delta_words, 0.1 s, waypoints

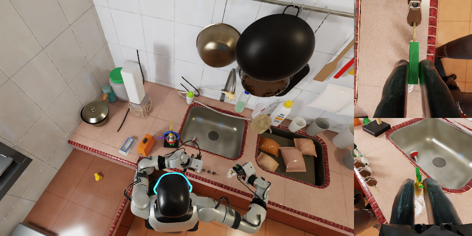R 338 995 320, -47 49 74, 84 -1 54, 9. L 111 1050 339, 50 87 0, -29 17 -94, 10. Camera 1131, 1 84 54, 100 -2 0

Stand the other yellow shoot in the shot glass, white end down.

R right 1 down 19 away 3 tipaway 0 close 4 L right 0 tipaway 0 close 10
